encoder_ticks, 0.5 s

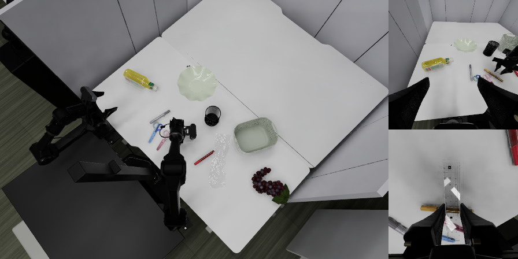R joints 50 126 -84 2 56 85, 262 -3 42, -2 -2 -100, -62 -79 3, 29. L joints -3 -2 -27 1 64 -2, 100 308 250, 85 -2 -53, 0 -100 3, 100. Camera 77 -315 1392, 20 21 -96, 75 -66 1
2621,3478,1097,2071,2681,3013,29,2015,2028,1739,2054,2782,2021,100

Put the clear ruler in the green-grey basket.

2620,3461,1070,2068,2723,3019,18,2015,2028,1739,2054,2782,2021,100
